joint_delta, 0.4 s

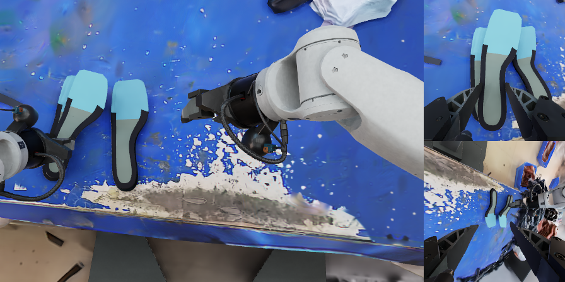R joints -34 -44 20 -109 -36 -40 47, 370 23 246, 6 62 -78, -21 78 60, 70. L joints 104 -31 -74 -101 -68 40 8, 374 316 62, 44 -19 -88, -16 -98 13, 49. Camera 110 -10 927, 31 2 -95, 6 -100 0

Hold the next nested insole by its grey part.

R500500500500500500500501 L483578535455576457331456
